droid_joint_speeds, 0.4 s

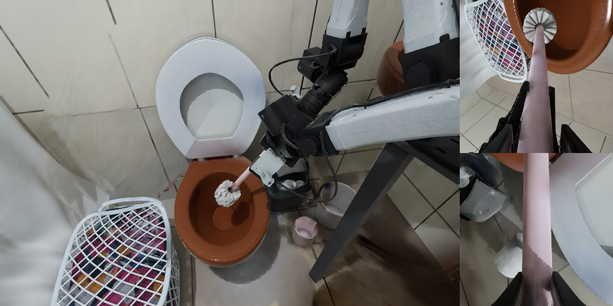R joints 107 178 137 -10 25 -108, -121 438 652, 23 67 -71, -51 70 50, 20. L joints 86 128 30 11 -40 26, -93 431 689, -63 8 -77, 66 -46 -59, 34. Camera -438 69 1122, 30 62 -72, 88 -48 -4

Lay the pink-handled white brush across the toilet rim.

[0.00, 0.01, 0.00, 0.00, 0.00, 0.01, 1.00, -0.28, -0.45, 0.10, -0.83, 0.04, -0.46, 0.64]
